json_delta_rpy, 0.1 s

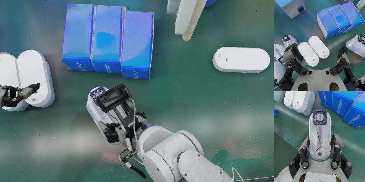R 300 108 133, 31 62 -72, 70 -66 -27, 70. L 352 357 197, 78 -19 -60, -24 -97 0, 120. Camera 220 30 913, 20 4 -98, 20 -98 0

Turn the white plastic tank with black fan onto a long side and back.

{"right": {"position": {"x": 0.4, "y": -0.5, "z": -9.0}, "rotation": {"roll": -2.8, "pitch": -2.7, "yaw": 0.2}, "grip": 0.24}}
